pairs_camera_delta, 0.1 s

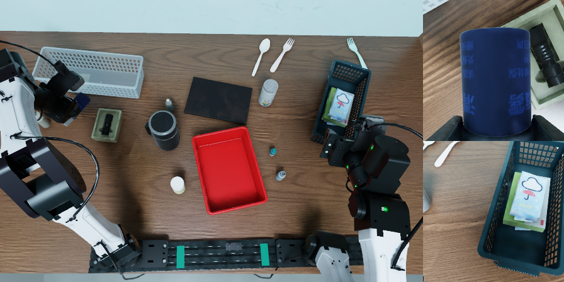R 329 -14 713, 12 -58 80, 99 15 -3, 83. L -399 -93 825, 12 6 99, 84 53 -13, 40. Camera 891, 2 -36 -93

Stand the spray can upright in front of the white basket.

R: position x=+0 y=+0 z=+0 grip=-1 | L: position x=-26 y=+30 z=+62 rotation rx=-1.0 ry=+2.1 rz=-3.9 grip=-7
